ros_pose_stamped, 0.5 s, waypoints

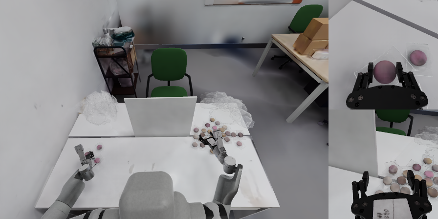R 464 -336 228, 93 23 -28, 25 -97 2, 70. L 449 511 68, 73 42 -54, 50 -87 0, 42. Camera -73 -46 1124, 66 -2 -75, -5 -100 -2
right_pose: {position: {x: 0.4640, y: -0.3364, z: 0.2277}, orientation: {x: -0.793, y: -0.107, z: -0.595, w: 0.067}}
right_gripper: {position: 0.0698}
left_pose: {position: {x: 0.4492, y: 0.5112, z: 0.0684}, orientation: {x: -0.848, y: -0.227, z: -0.462, w: 0.124}}
left_gripper: {position: 0.0417}

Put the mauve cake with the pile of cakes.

right_pose: {position: {x: 0.4511, y: -0.3697, z: 0.2278}, orientation: {x: -0.797, y: -0.076, z: -0.598, w: 0.043}}
left_pose: {position: {x: 0.4510, y: 0.3572, z: 0.0677}, orientation: {x: -0.872, y: -0.097, z: -0.477, w: 0.052}}
left_gripper: {position: 0.0370}
